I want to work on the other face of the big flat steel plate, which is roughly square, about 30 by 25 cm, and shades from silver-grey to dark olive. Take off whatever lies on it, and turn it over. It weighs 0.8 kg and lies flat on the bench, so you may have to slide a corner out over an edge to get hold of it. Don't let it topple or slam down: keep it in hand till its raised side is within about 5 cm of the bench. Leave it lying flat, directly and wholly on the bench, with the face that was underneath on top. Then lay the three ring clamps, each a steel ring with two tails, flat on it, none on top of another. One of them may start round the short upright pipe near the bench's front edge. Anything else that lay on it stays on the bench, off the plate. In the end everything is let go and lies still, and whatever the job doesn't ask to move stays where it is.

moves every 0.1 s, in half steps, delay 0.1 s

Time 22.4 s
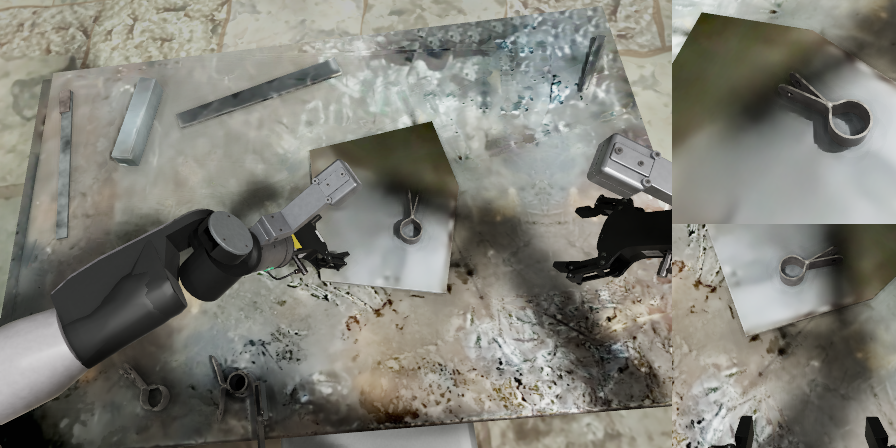C568 R558655305452584527548500588071e623629221 L484692320540583539559510420068e390630251

L590498460496476484500
L569498472497484488500
L550498481497488492500
L525500490498494496500e515508509
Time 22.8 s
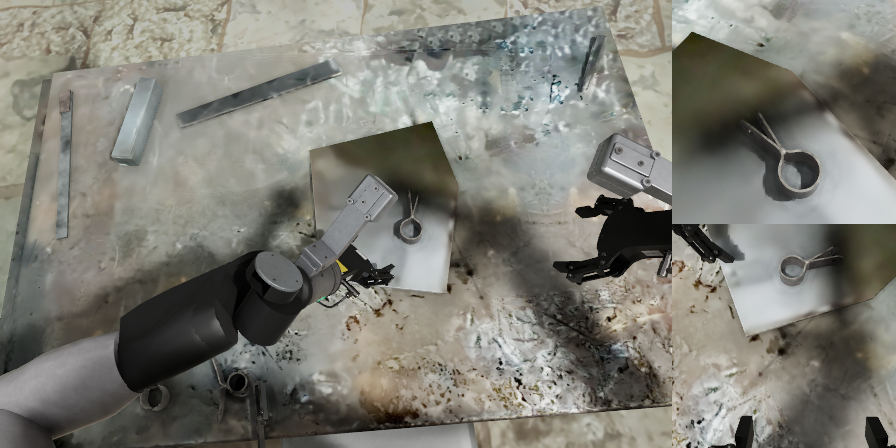C568 R558655305452584527548500588071e623629221 L499692314541580545573502431068e398643251

L512498497e503494508
hold
hold
hold
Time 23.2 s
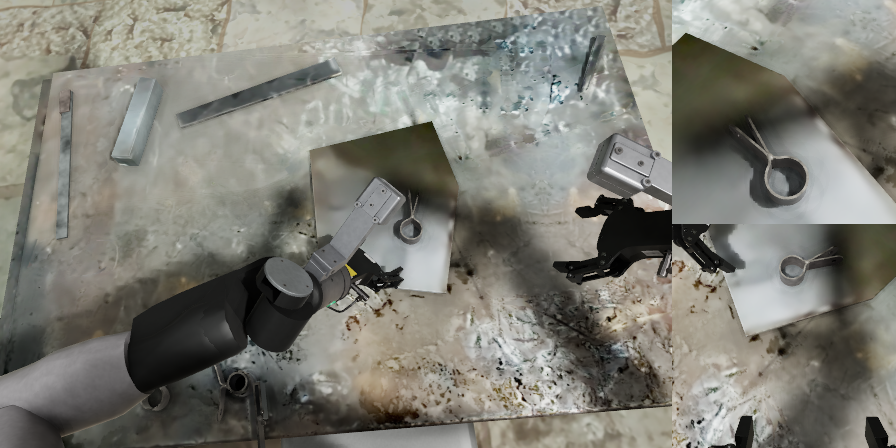C568 R558655305452584527548500588071e623629221 L501692313542579545573501431068e400644252

hold
L513502515
L527506529
L542510544
L549516551
L546524548
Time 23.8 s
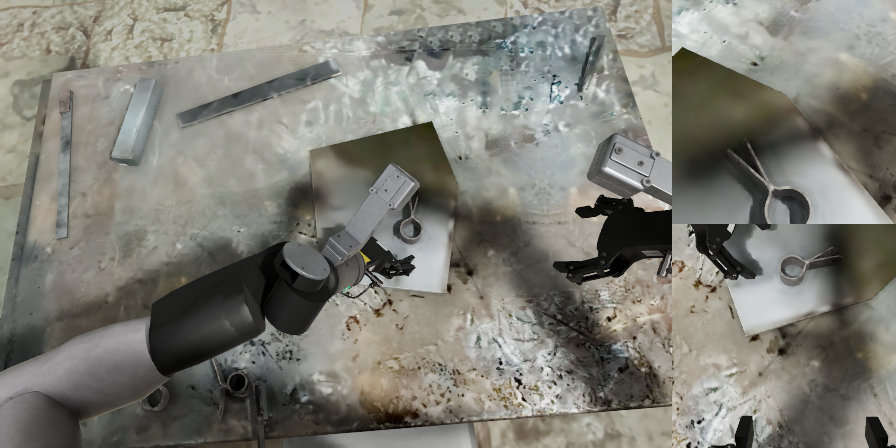C568 R558655305452584527548500588071e623629221 L507694319542579545573500432068e406645256

L538528540
L525530528500500500491
L518530520500500500491
L511524513500500500486
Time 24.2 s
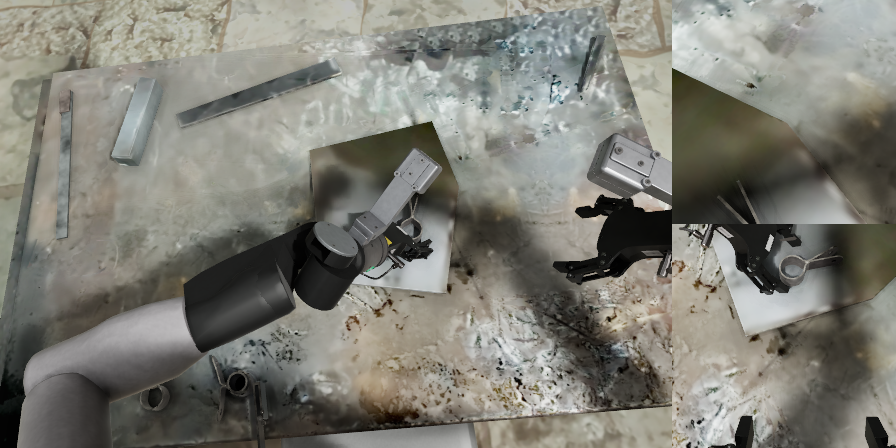C568 R558655305452584527548500588071e623629221 L513699326542579545573500431063e413646261

L507516509500500500490
L504508504500500500460
L502502502500500500460
L500500502500500500460
